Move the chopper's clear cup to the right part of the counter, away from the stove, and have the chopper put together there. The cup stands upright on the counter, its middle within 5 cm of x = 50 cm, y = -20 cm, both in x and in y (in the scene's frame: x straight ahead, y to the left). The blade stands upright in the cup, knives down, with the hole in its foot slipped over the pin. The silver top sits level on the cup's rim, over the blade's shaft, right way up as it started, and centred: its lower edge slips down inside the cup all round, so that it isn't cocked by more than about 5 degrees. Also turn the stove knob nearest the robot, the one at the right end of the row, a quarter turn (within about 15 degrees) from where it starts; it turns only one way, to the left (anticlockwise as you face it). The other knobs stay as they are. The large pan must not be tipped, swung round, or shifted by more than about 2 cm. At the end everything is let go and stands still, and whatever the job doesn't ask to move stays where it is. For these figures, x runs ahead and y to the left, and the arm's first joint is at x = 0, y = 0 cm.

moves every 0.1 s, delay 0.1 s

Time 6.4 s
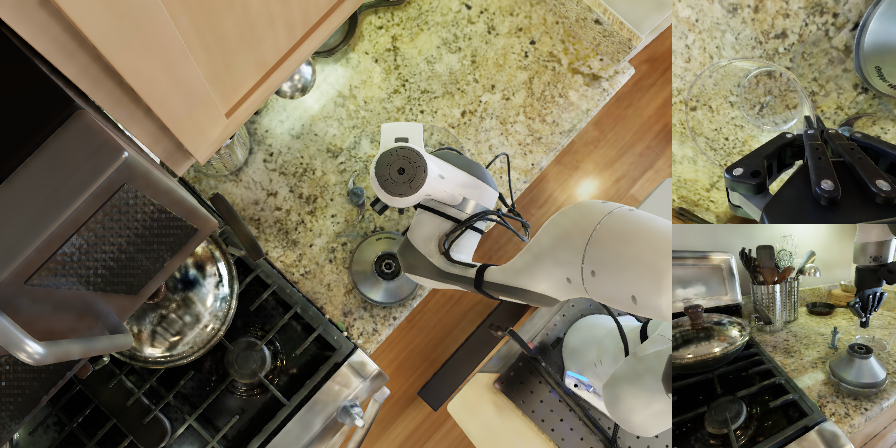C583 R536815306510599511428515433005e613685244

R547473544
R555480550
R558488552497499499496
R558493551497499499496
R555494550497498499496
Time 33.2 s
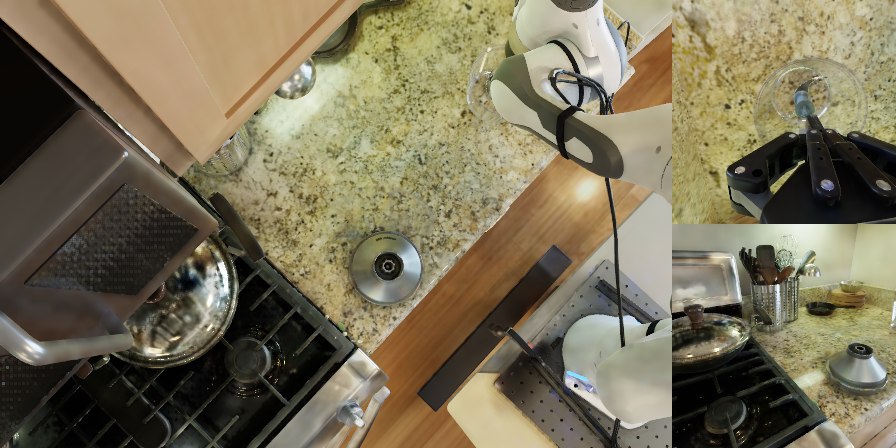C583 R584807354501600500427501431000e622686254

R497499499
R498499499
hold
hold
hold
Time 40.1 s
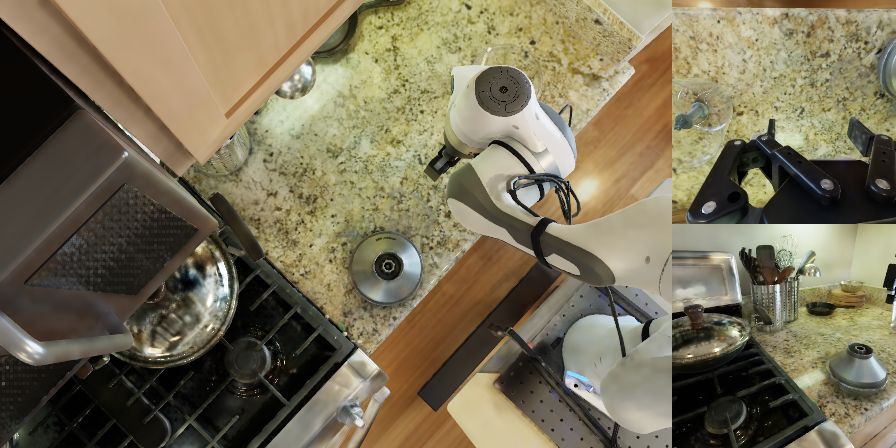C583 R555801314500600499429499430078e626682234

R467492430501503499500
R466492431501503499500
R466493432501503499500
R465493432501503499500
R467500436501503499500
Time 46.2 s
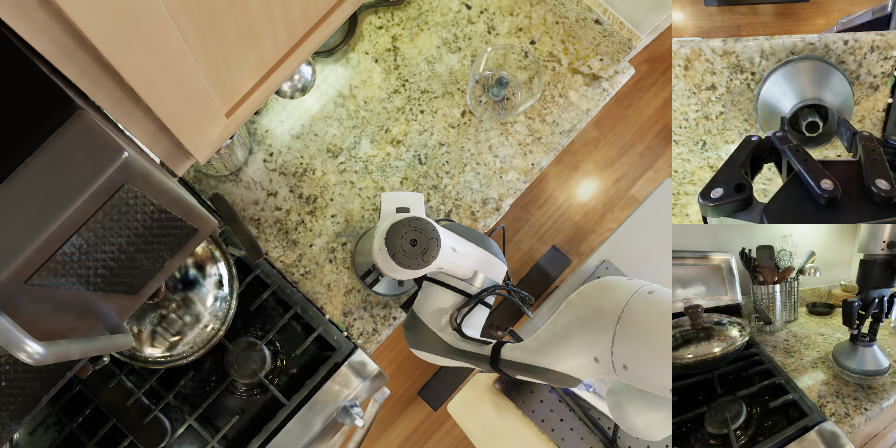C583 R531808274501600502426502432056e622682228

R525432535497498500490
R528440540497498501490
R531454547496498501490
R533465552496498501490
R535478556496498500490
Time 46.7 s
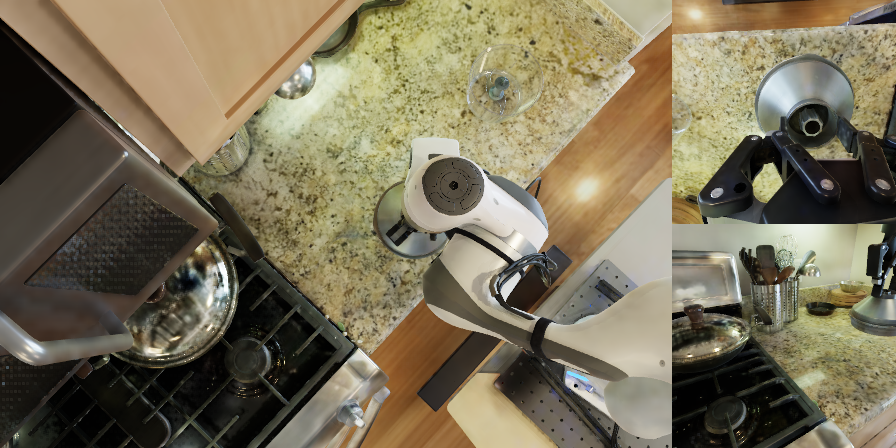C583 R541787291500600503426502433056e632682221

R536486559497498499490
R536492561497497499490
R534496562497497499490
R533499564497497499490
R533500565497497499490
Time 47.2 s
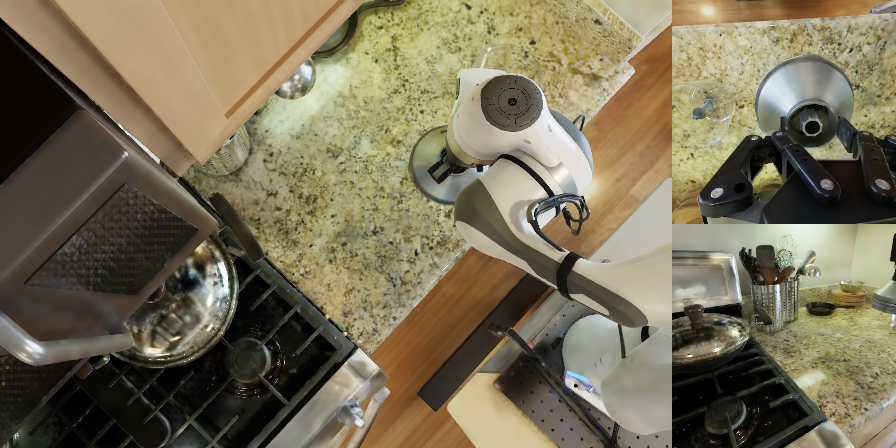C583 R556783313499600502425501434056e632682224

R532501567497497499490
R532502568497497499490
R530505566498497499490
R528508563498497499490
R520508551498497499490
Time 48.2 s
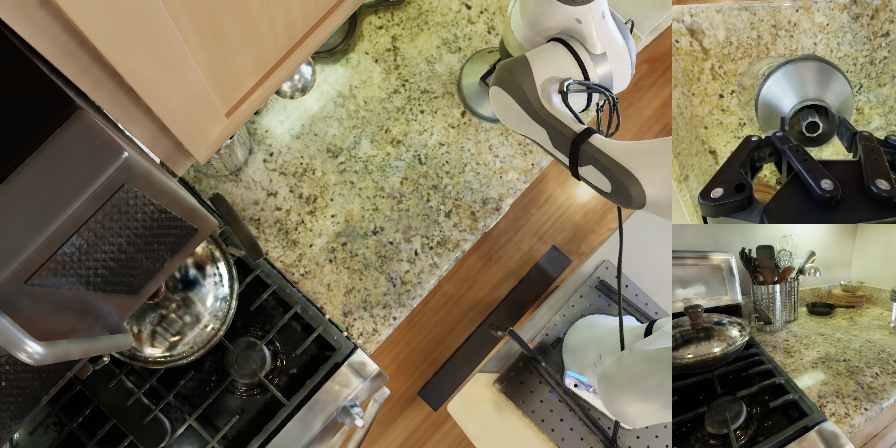C583 R576786347500600500425501433056e626683243

R498498505
R498498504
R499499503
hold
hold
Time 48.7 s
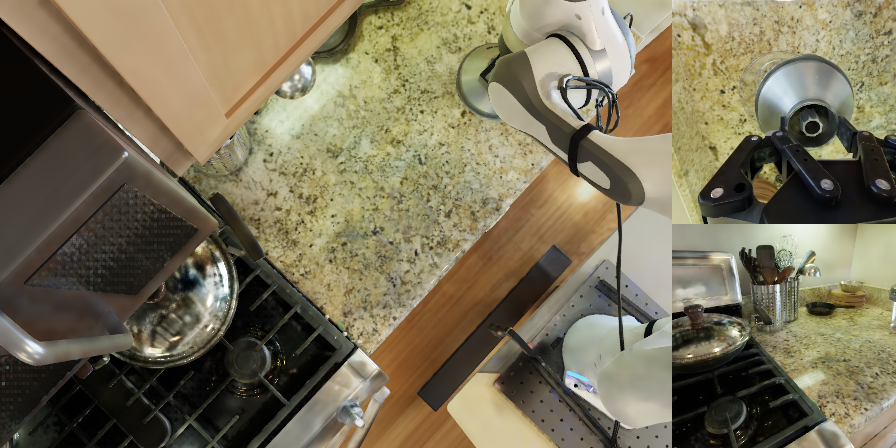C583 R576786348500600501427501432056e625683244

hold
R498500498
R497500498
R498500498
R498500498
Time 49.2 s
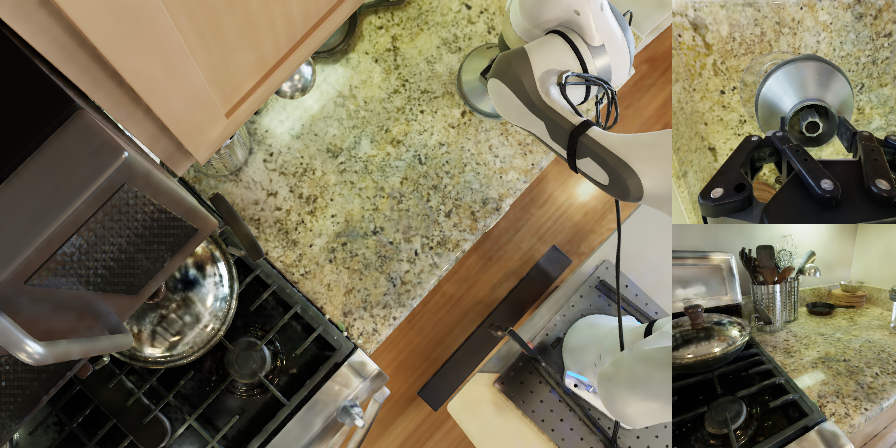C583 R576786349501600500427500431056e625683245

R499500499
hold
hold
R508502504
R515504509
R521507512
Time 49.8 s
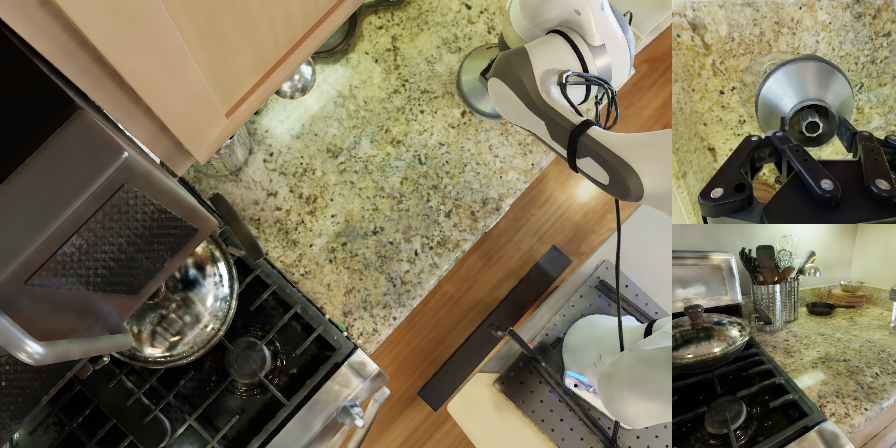C583 R577786349500600499427500432056e625683245

R524509515
R519511512
R512513510
R505510508
R501507506
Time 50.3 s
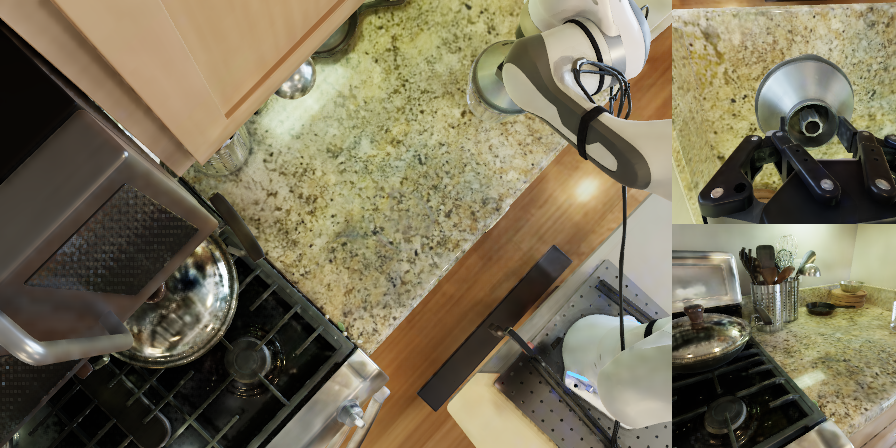C583 R584789351501600498427499432056e625683247

R500504506
R500502506503499501490
R500502506503499501490
R500502506503499501490
R501502504
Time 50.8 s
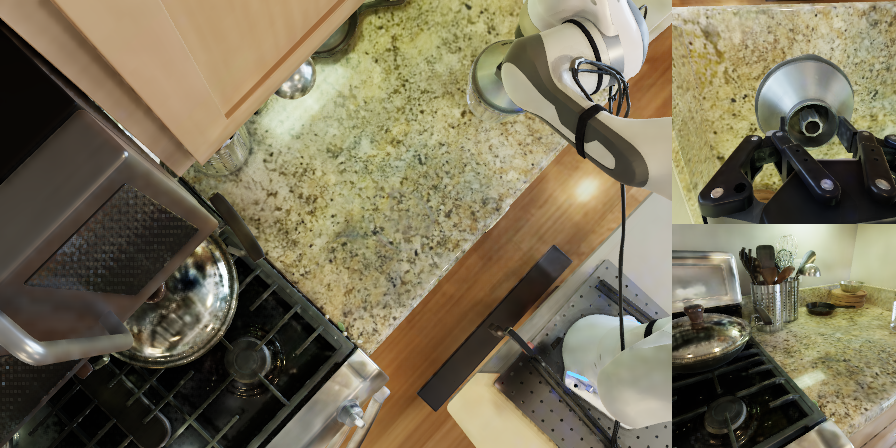C583 R584789352501600498427499432056e625683247

R501503502
R501503499
R500502498
R499501498
hold
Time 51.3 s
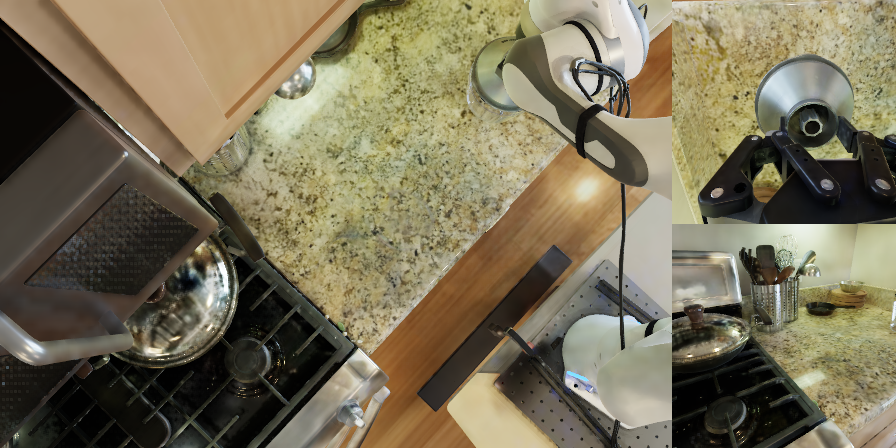C583 R584790353500600500427500431056e625684248

hold
hold
R501498500
hold
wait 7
R501502500
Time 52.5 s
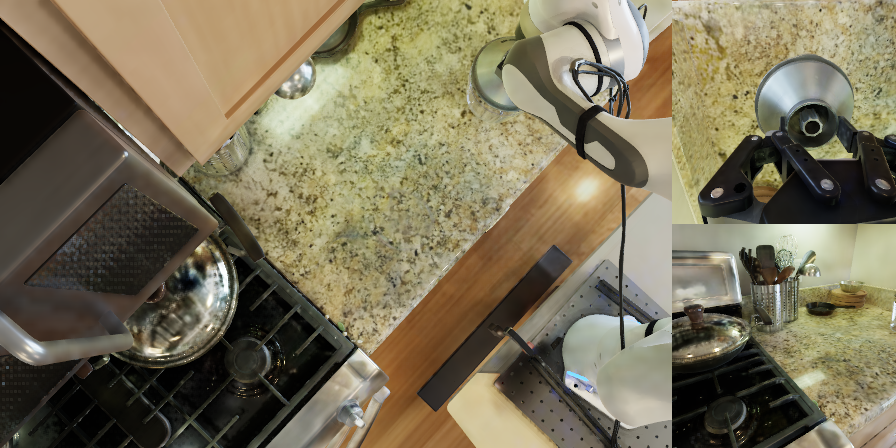C583 R584790353500600500427500431056e625683247

R501505500
R500508500
R500510500
R500513501
R500514502
R500515502
R499515503
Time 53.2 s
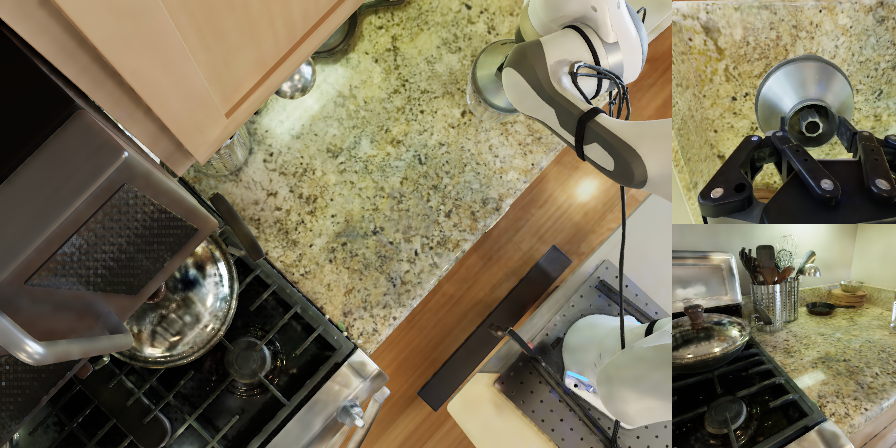C583 R584792353500600500427500431056e625684247

R499514502
R500513502
R500511501
R500510501
R500508501
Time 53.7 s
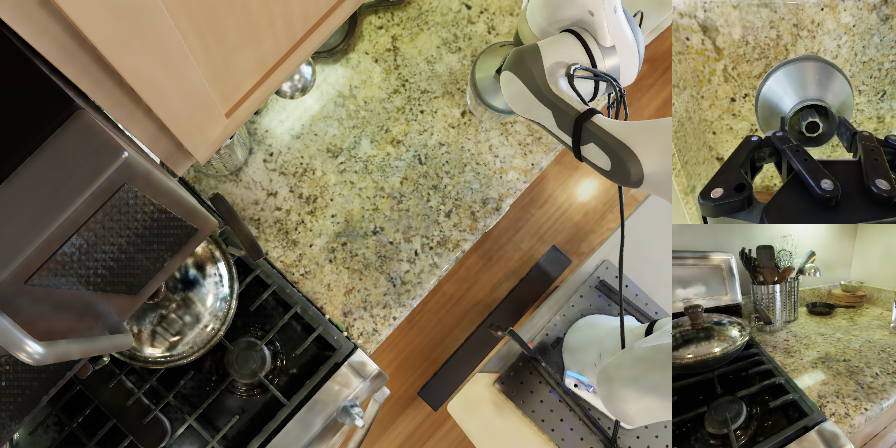C583 R584794353500600500427500431056e624684248

R499508501
R499508502
R499508502
R499508502
R499507502
R499507502
R499506501
R500503501
hold
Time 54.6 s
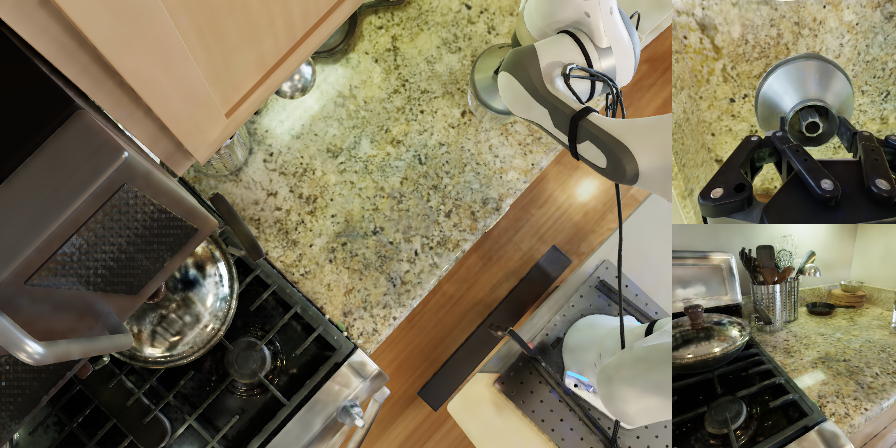C583 R584796353500600500427500431056e624684250

hold
hold
R500499499499500500521
R500499499499500500521
R500499499499500500521
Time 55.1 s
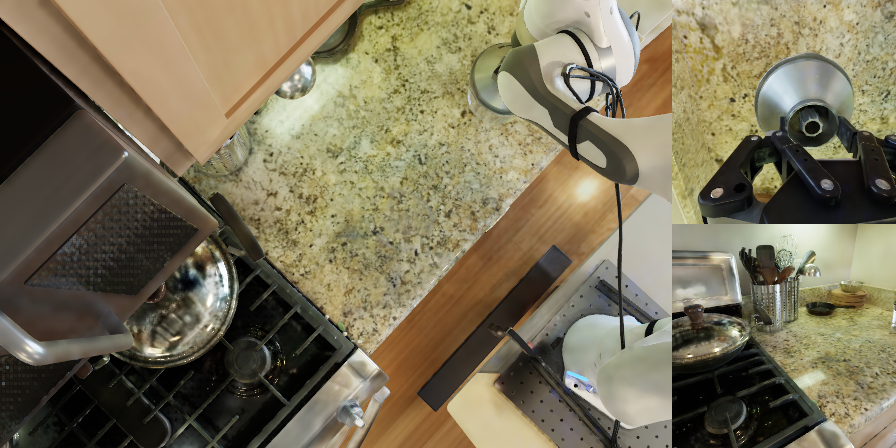C583 R584796353500600500427500431060e624684250

R500498499500500500514
R499484499500500500506
R498472499
R476469491504502495500
R455471483508503490500
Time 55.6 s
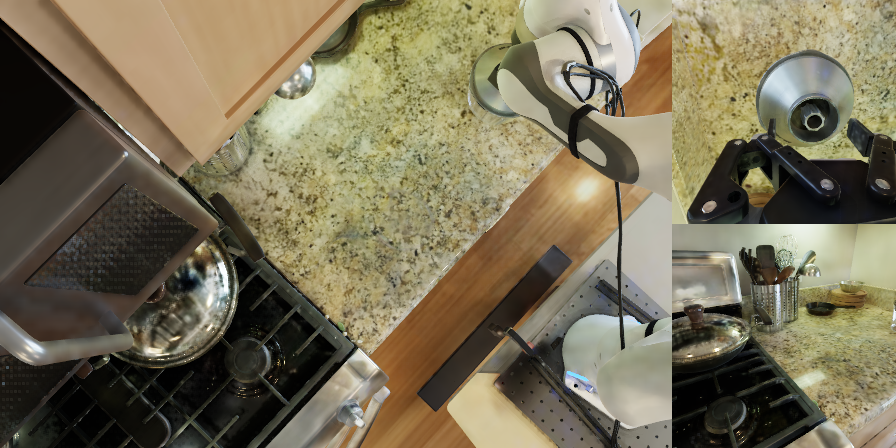C583 R583795354500600500427501431077e623684249

R432482472513504485500
R418493464517504482500
R416499458521504483500
R419501458524503484500
R426501454527502487500
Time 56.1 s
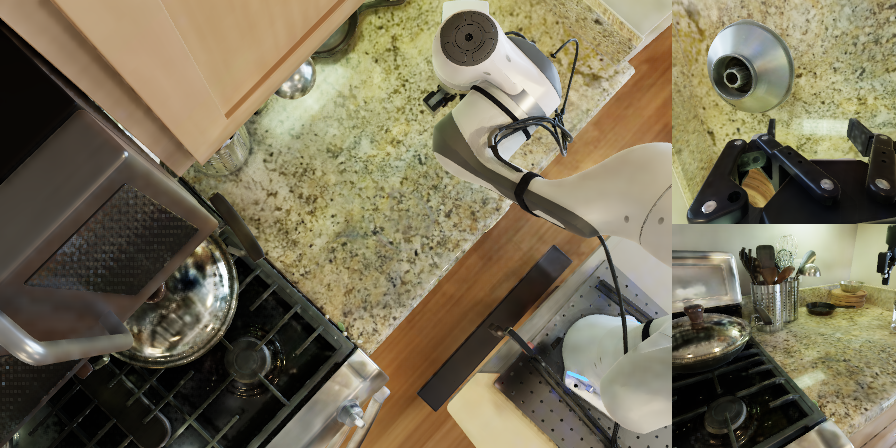C583 R556790342517597517427524436077e618684246

R431500452529501490500
R439498444532498494500
R445496437534495498500
R458496427534490503500
R469496420533487507500
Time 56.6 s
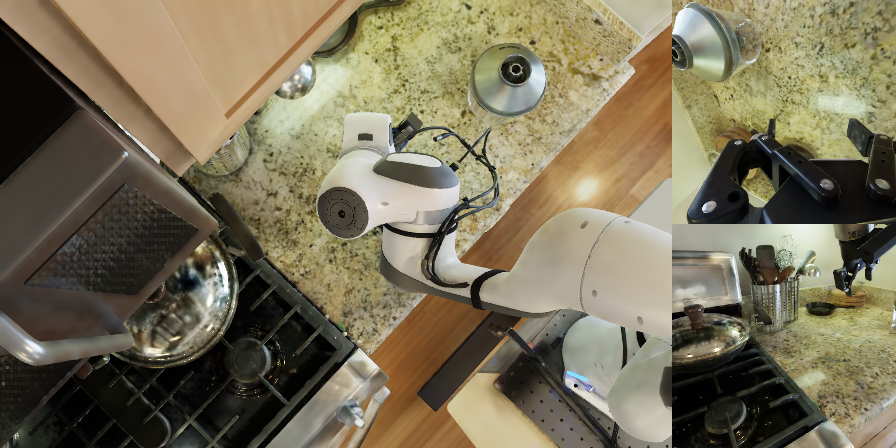C583 R531792322526584547433551446077e611685243

R485496415531483511491
R496495413529481513491
R507495412525478515493
R512497412522477517500
R516501413518475518500
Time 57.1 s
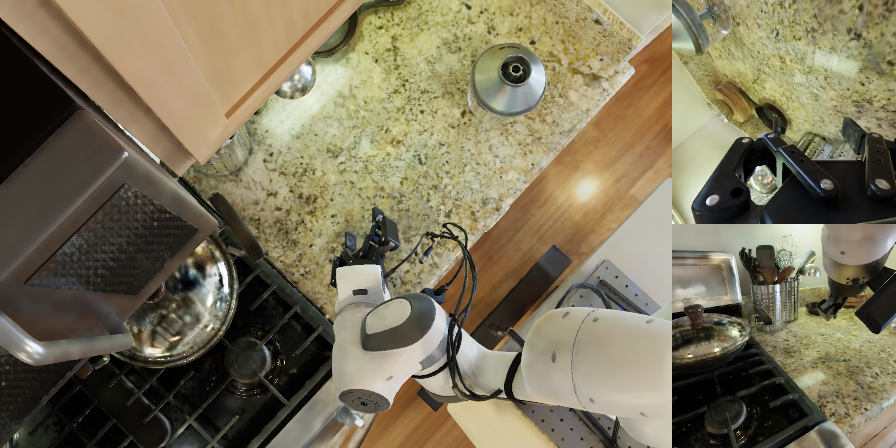C583 R518796284501562578438561451068e613684231

R517505413515474519500
R517510417511473518500
R515513420508473517500
R512514431504475515500
R509514439502477514500
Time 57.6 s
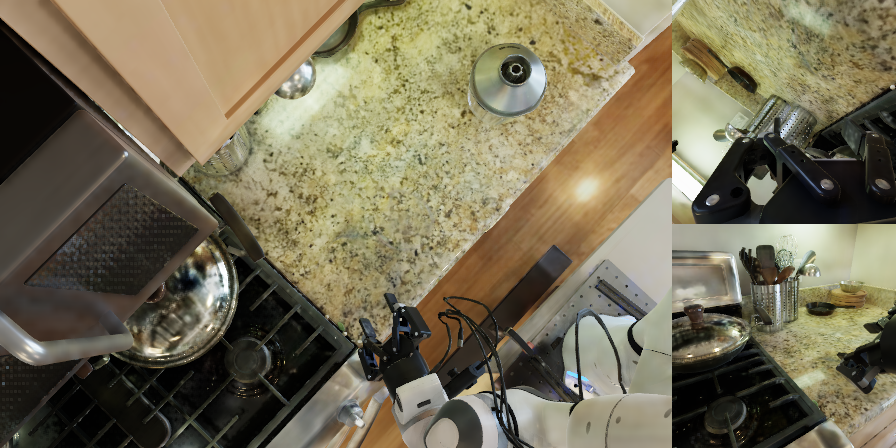C583 R523803250464547580443558441068e621683220

R506515445500479512500
R505517445499480511500
R504521444497480510500
R503525444497480509500
R502528444496480508500
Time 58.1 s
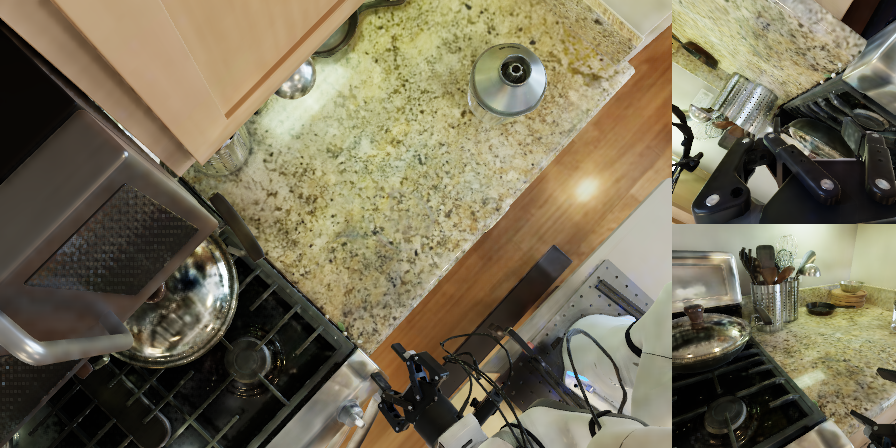C583 R526811229440543568454550427068e620683217

R501530444495480508500
R500533443493480507500
R500535443492481506500
R500531451493484505500
R499526458494486504500
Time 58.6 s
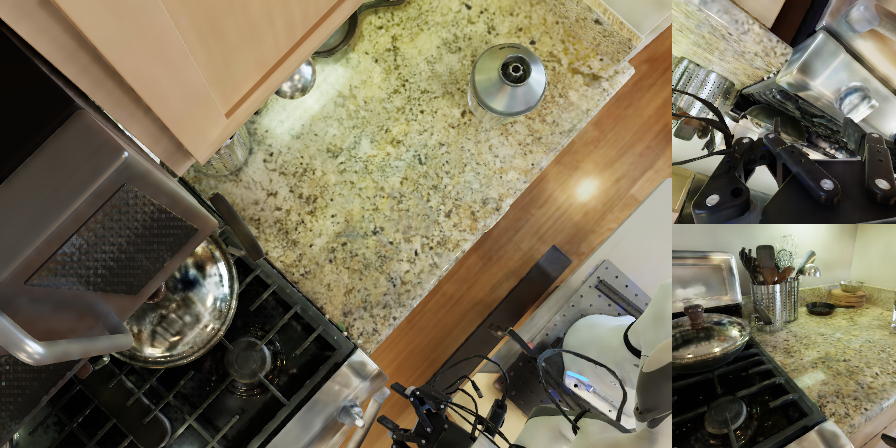C583 R527820211424541550468543416068e608686219

R497517470495491503500
R496509481497494503500
R495502488498496503500
R495498491499497503500
R495497493499497503500
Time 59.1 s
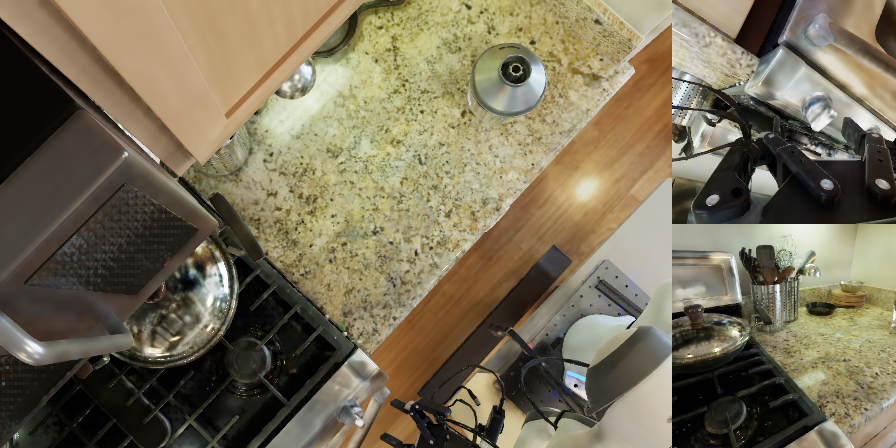C583 R527828203419542541475539411068e597690220

R496496493499497503500
R497497495499498503500
R498499497
hold
hold
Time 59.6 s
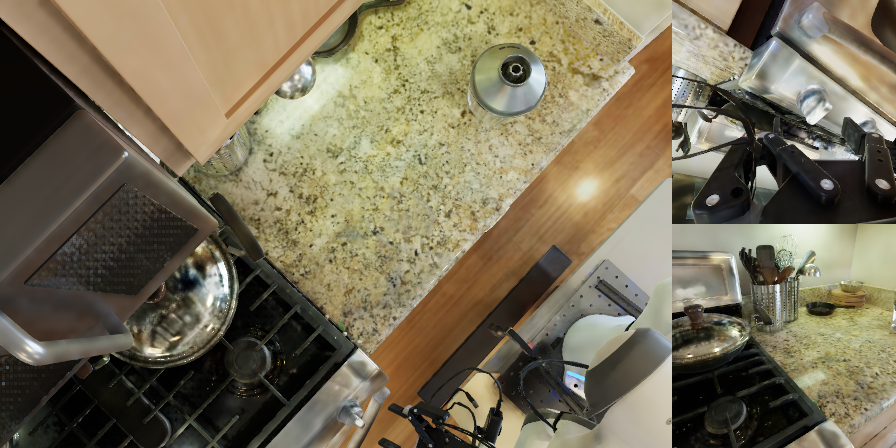C583 R526826201417540539476537410068e596690220

hold
hold
hold
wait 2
R491504498
R482508497
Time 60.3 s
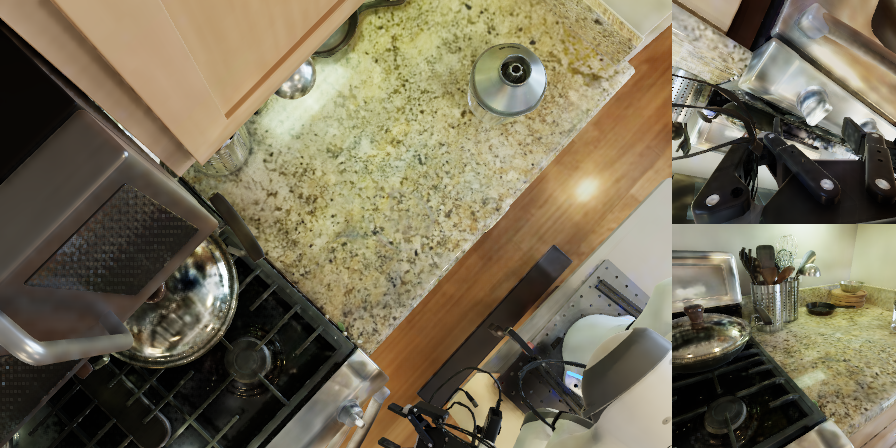C583 R526827201417540539476537410068e595691220

R475513498
R472517500
R474518502
R476517504
R479515505502500497500
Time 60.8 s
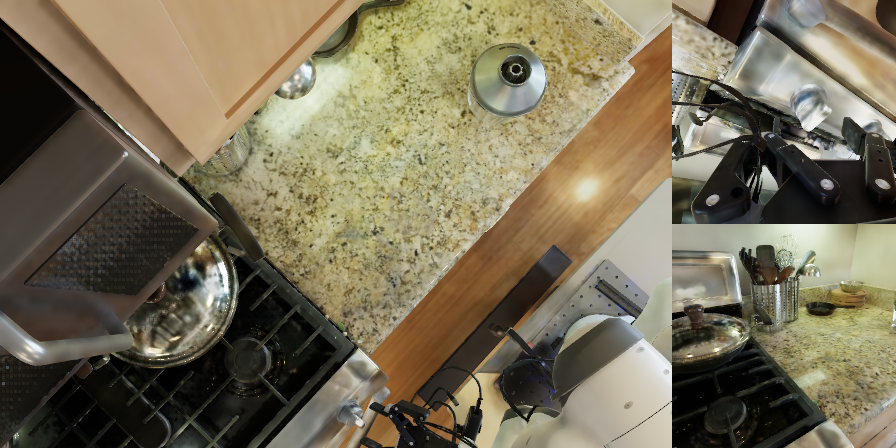C583 R517830201416539538476536410068e588695222

R481512506502500498500
R487508504
R492504503
R497502501
hold
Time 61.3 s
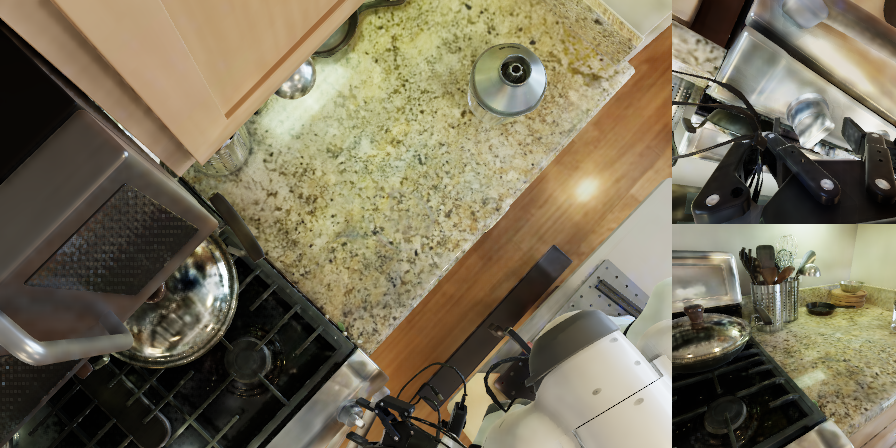C583 R512834202417540539475536410068e582698224

hold
hold
hold
hold
hold
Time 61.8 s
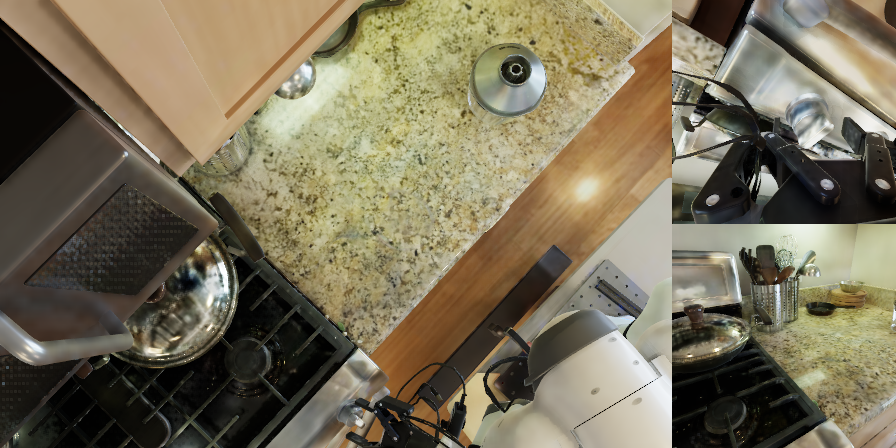C583 R512834202417540539476537410068e582699224

hold
R500500500499500499460
R500500499499500499460
R501500498499500499460
R501500498499499499460
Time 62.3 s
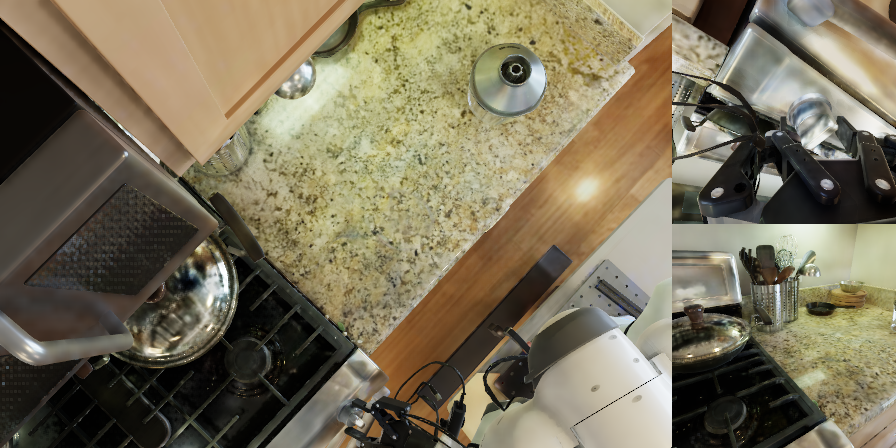C583 R511834203417540539476538411051e582699225

R501501498500499499460
R501500499500500499460
R501500499500500499460
R501500499500500499460
hold
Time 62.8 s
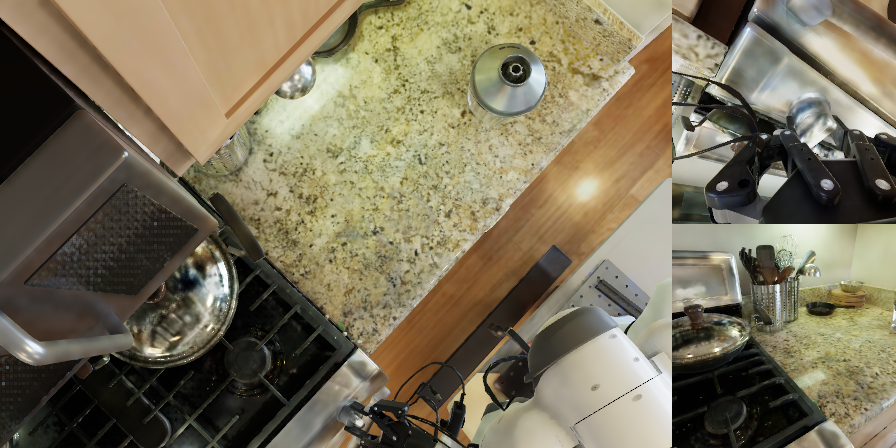C583 R511834203417540539476538411043e582698225

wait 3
R501500499505495497490
R501500499510491494490
R500500499515487491490
R500500499517485490490
R500500499518484490490
R500500499518483491490
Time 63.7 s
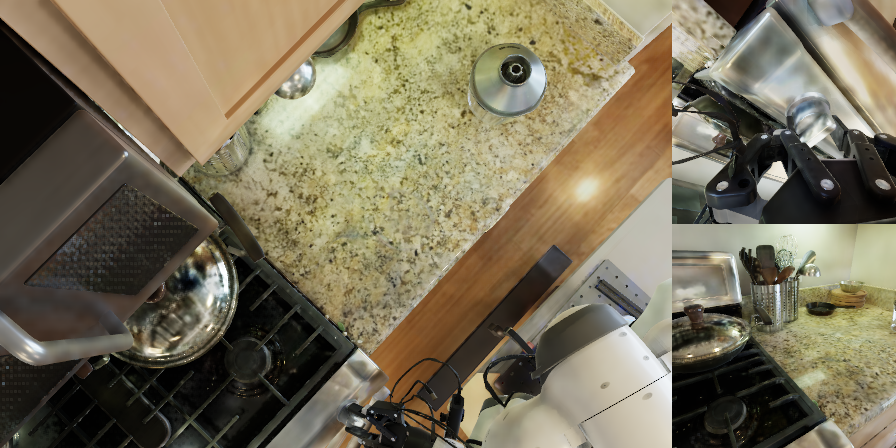C583 R511834202417543535491552415043e584697225

R500500500519483491490
R500500500519483491490
R500500501519483491490
R500500501518483491490
R500499501518483492490
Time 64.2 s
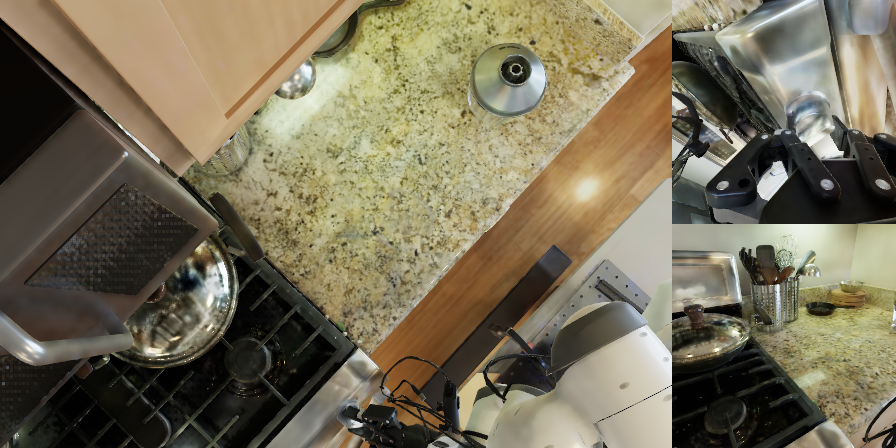C583 R511834201416546528516570430042e587695226

R500499502519483492490
R500499502519483492490
R500499502519483492490
R500498503519483493490
R499498503519483493490
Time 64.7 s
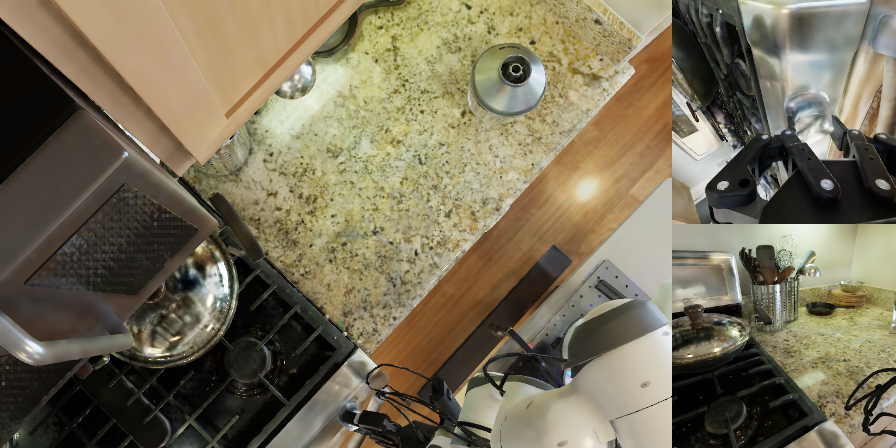C583 R511835200417552520538580453042e591693226

R499498503519483493490
R499497504519483493490
R498497504518483494490
R498497504518482494490
R497497504518482494490
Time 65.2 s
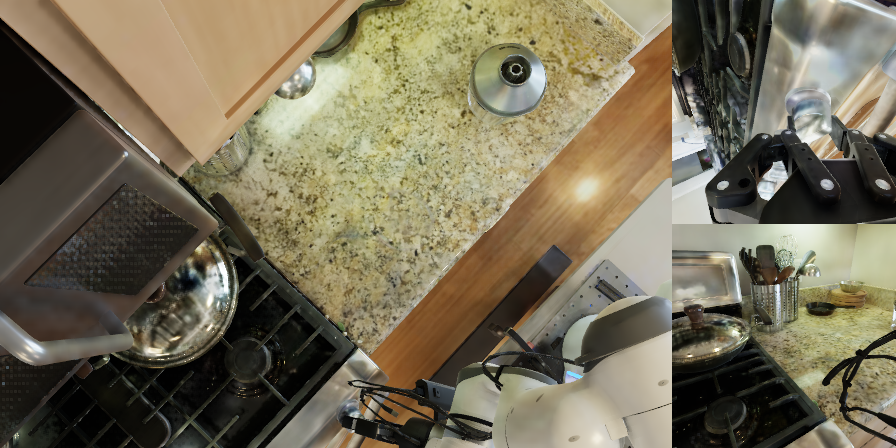C583 R512835200419558514555581482042e593691227

R497497505519482494490
R496496505519482495490
R496496505518482495490
R495496505513487498490
R495495506508492500490
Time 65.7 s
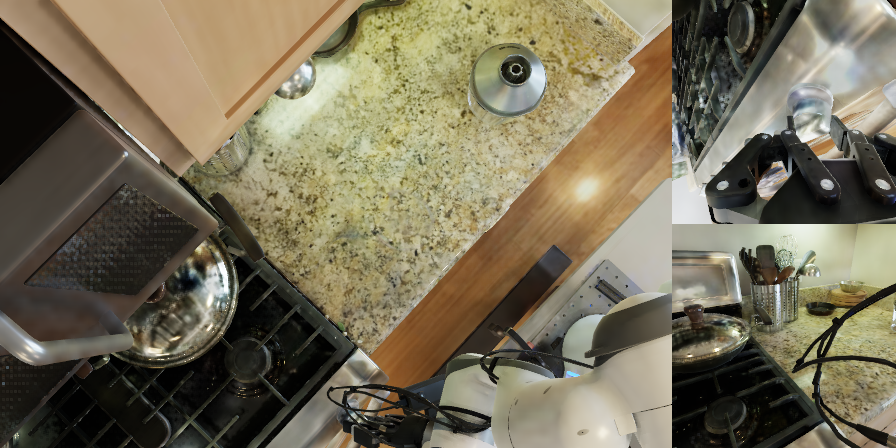C583 R513836199424564508564576512042e595690227

R494495506505496502490
R494495506503498502490
R494495506503499503490
R494495506502499503490
R494495506502500503490
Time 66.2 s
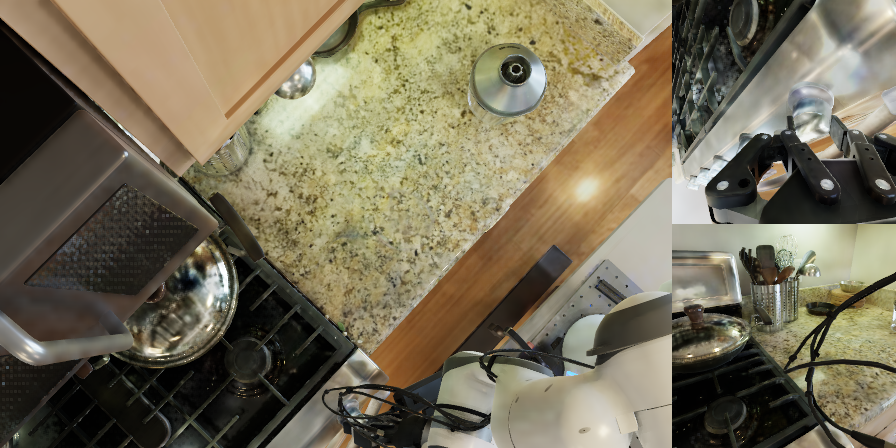C583 R513836199424565507565574518042e595690227

R494495506502500503490
R494495506502500503525
R494494506502500503525
R494494506501500503525
R494494505500501503518
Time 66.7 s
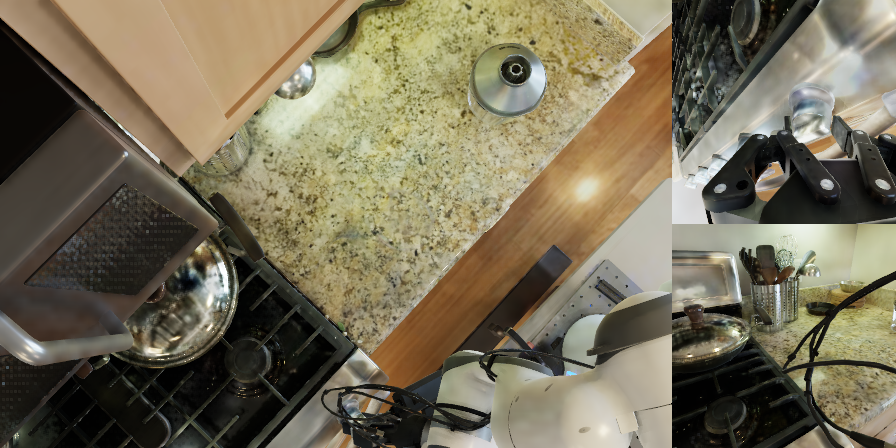C583 R513836200424565507565574520052e596690227

R502490502500502502510
R511487498
R521483498
R531480498
R533481498
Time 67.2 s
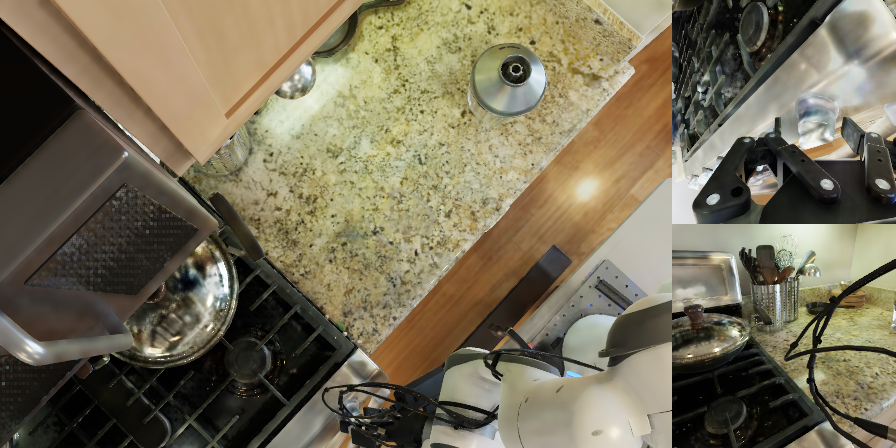C583 R513833201423563508563574522067e599688226

R532481498497502501500
R524486498497502501500
R517491498497502500500
R511495496497502499500
R509498495497502499500
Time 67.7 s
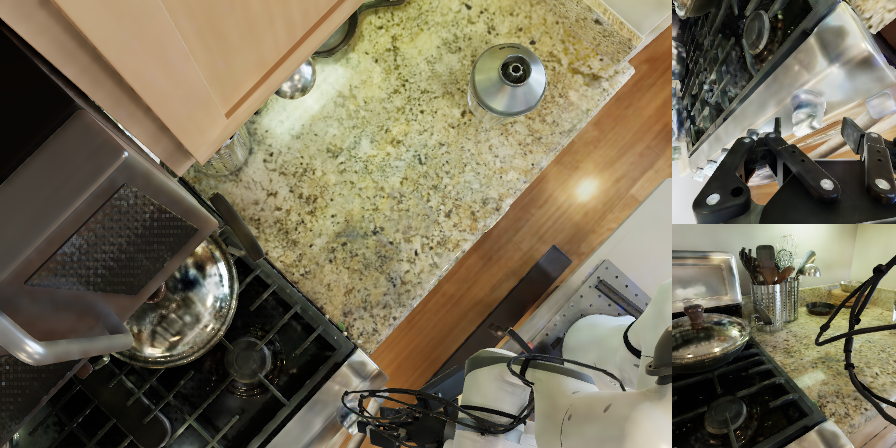C583 R520828202422562508562575523067e609685223

R508500494497503499500
R508501494497503499500
R506500494498502499500
R504499496
R502499498
